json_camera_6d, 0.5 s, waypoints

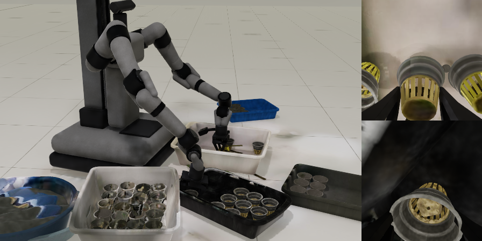R 35 300 1650, -23 91 34, 97 22 5, 55. L 193 147 2027, 0 94 34, 30 -32 90, 41. Camera 893, 0 -94 -34
{"right": {"position": [0.035, 0.300, 1.650], "rotation": [0.029, -0.346, 0.938, 0.973, 0.223, 0.053], "gripper": 0.055}, "left": {"position": [0.193, 0.147, 2.027], "rotation": [-0.953, -0.098, 0.288, 0.304, -0.322, 0.896], "gripper": 0.041}}

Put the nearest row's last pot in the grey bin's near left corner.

{"right": {"position": [0.044, 0.220, 1.621], "rotation": [0.040, -0.353, 0.935, 0.973, 0.228, 0.044], "gripper": 0.014}, "left": {"position": [0.193, 0.147, 2.027], "rotation": [-0.952, -0.104, 0.288, 0.306, -0.317, 0.898], "gripper": 0.000}}
